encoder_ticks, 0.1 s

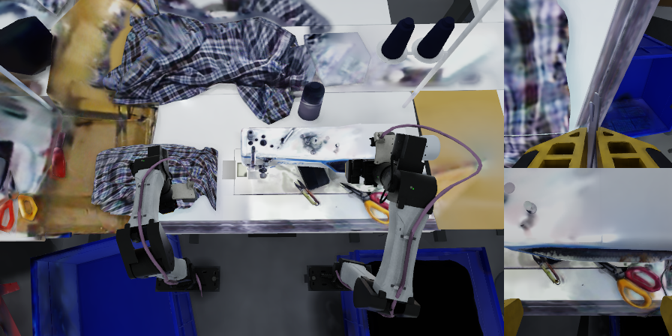R joints -12 76 97 -82 -7 -11, 276 -288 315, 48 2 -88, 1 -100 -1, 94. L joints 10 94 67 -76 -8 82, 222 312 101, -25 9 -96, -93 -30 21, 5. Camera -3 15 1140, 32 2 -95, -1 -100 -2
1913,2918,3148,1112,1972,1924,94,2166,3116,2805,1186,1961,2983,5

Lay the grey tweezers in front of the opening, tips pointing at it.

1913,2918,3148,1112,1972,1924,94,2053,3060,2749,1180,1919,3008,0
